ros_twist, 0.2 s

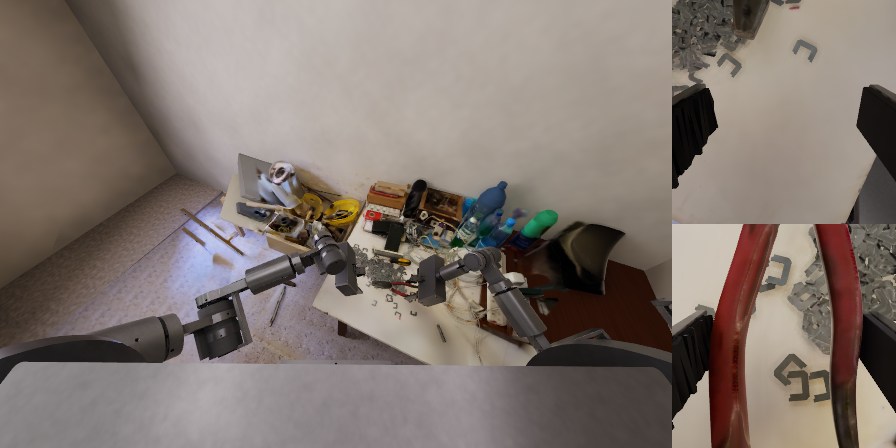R 448 -286 91, 10 41 -91, 97 -25 0, 63. L 450 -86 143, -1 -42 -91, -100 1 1, 64. Base. Camera 63 0 953, 64 0 -77, 1 -100 0

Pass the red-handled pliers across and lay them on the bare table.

right_twist: {linear: {x: -0.006, y: 0.195, z: 0.006}, angular: {x: -0.01, y: -0.03, z: 0.51}}
right_gripper: {position: 0.023}
left_twist: {linear: {x: 0.000, y: -0.037, z: -0.001}, angular: {x: 0.00, y: 0.00, z: 0.00}}
left_gripper: {position: 0.062}
cmd_vel: {linear: {x: 0.000, y: 0.000}, angular: {z: 0.00}}
